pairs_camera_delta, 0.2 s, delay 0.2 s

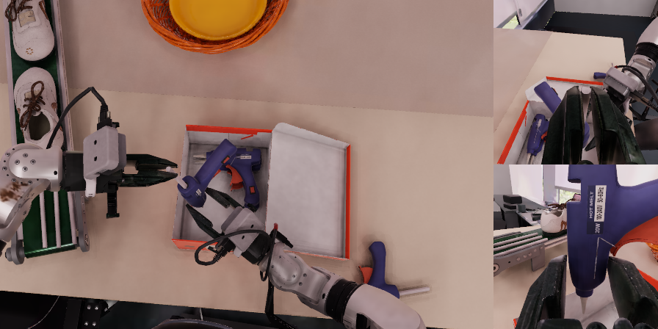R -73 55 865, -78 -61 15, 63 -75 19, 30. L -102 8 726, 95 1 31, 10 94 -32, 6. Camera 1002, 0 -32 -95

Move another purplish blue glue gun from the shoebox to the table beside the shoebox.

R: position x=-5 y=-1 z=-9 rotation rx=+0.9 ry=-1.9 rz=-0.4 grip=-30 | L: position x=+0 y=+5 z=+18 rotation rx=-1.4 ry=-2.6 rz=+0.0 grip=-6
